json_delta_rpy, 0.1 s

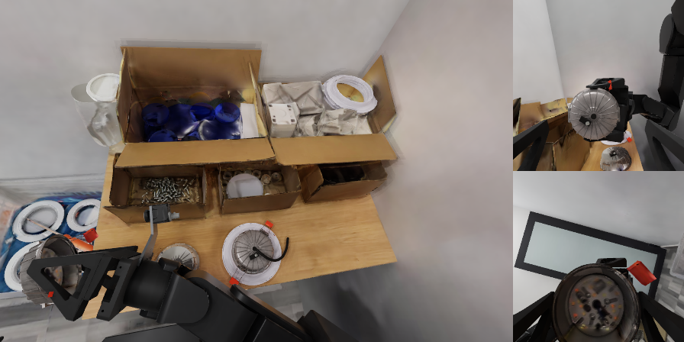R 309 47 158, 35 93 10, 26 0 -96, 81. L 283 128 150, 9 -87 49, -95 -22 -22, 98. Camera 237 -144 503, 47 -19 -86, -14 -98 14

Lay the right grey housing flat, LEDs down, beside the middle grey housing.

{"right": {"position": {"x": -2.0, "y": 1.2, "z": -0.8}, "rotation": {"roll": 0.5, "pitch": 0.1, "yaw": 0.2}, "grip": 0.41}, "left": {"grip": 0.99}}
